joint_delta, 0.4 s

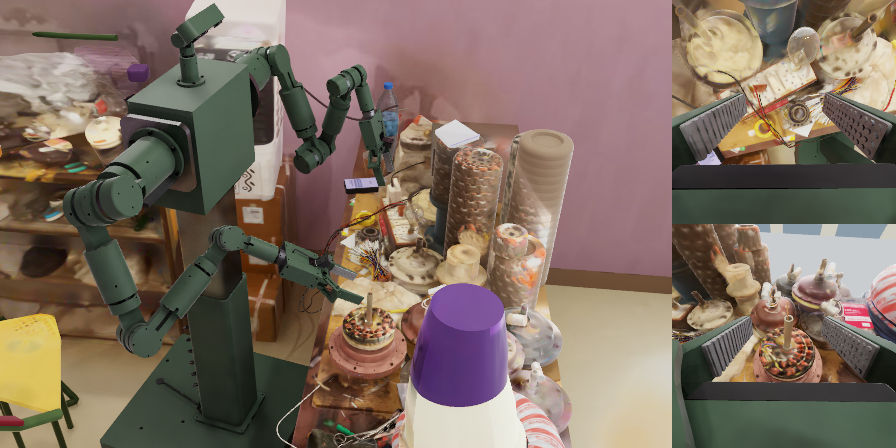R joints 114 -79 32 117 -7 -72 -141, 486 -137 237, 76 39 -52, 46 -89 0, 83. L joints -109 -87 109 -139 -7 139 -24, 394 424 216, 30 -3 -95, -1 -100 3, 85. Camera 910 -1475 1389, -28 78 -56, 94 34 0

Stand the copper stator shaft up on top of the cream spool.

R485501495505486490507503
